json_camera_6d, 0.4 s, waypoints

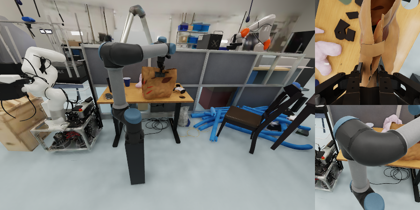R 30 -363 1119, -4 68 73, 45 67 -59, 23. Camera 1245, 4 -87 -49
{"arm": {"position": [0.030, -0.363, 1.119], "rotation": [0.890, -0.307, 0.337, 0.454, 0.665, -0.593], "gripper": 0.023}}

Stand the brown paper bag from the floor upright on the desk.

{"arm": {"position": [0.030, -0.362, 1.119], "rotation": [0.890, -0.305, 0.339, 0.454, 0.663, -0.595], "gripper": 0.007}}
